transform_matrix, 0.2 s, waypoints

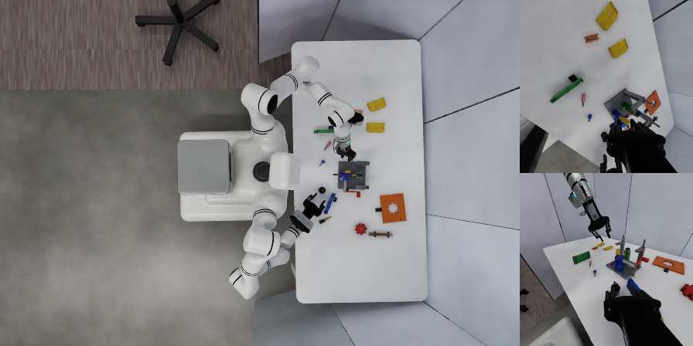R 240 -112 70, 59 63 -50, 73 -68 1, 40. L 349 66 145, 24 -39 -89, 78 -47 41, 21. Camera -17 -50 2007, 0 3 -100, 100 -2 0
right matrix: 0.333 0.733 0.593 0.240 0.373 -0.680 0.632 -0.112 0.866 0.010 -0.500 0.070; gripper: 0.040
left matrix: 0.577 0.782 0.236 0.349 0.793 -0.467 -0.392 0.066 -0.196 0.413 -0.889 0.145; gripper: 0.021

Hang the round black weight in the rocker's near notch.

right matrix: 0.379 0.661 0.647 0.231 0.328 -0.750 0.574 -0.097 0.865 -0.005 -0.501 0.039
left matrix: 0.792 0.543 0.279 0.348 0.606 -0.645 -0.466 0.089 -0.073 0.538 -0.840 0.165; gripper: 0.022
